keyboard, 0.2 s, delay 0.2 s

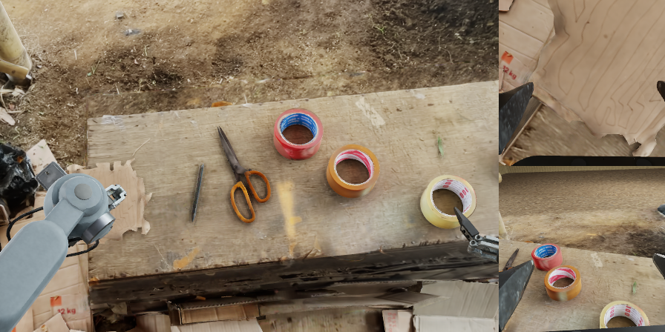R 369 917 360, -39 28 88, 92 1 40, 101. L -303 1168 412, -14 95 26, 71 -9 70, 101. Camera 1192, 0 91 41, 100 0 0

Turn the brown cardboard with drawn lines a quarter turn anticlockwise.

L> a4 f2 w1 e1 l1
